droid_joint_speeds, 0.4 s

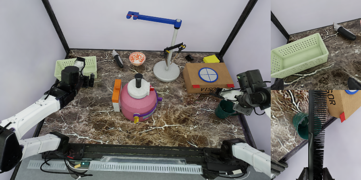R joints 16 53 64 -79 24 -53, 186 -427 223, 41 -32 -85, 75 -41 52, 21. L joints -21 62 38 -4 -22 3, 349 331 202, 90 4 -43, -5 -98 -21, 91. Camera -198 36 863, 56 2 -83, 4 -100 0

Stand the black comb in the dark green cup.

[-0.33, 0.31, 0.35, -0.09, 0.40, -0.61, 0.90, 0.00, 0.00, 0.00, 0.00, 0.00, 0.00, 0.00]
